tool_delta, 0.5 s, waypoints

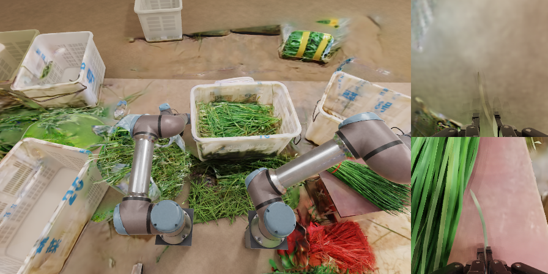R 941 1101 506, 0 100 0, 8 0 100, 4. L -223 1410 867, 27 89 -36, 80 0 60, 19. Camera 1438, -1 84 54, 100 1 0

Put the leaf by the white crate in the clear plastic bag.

R500500500500500500499 L499501511500500500501
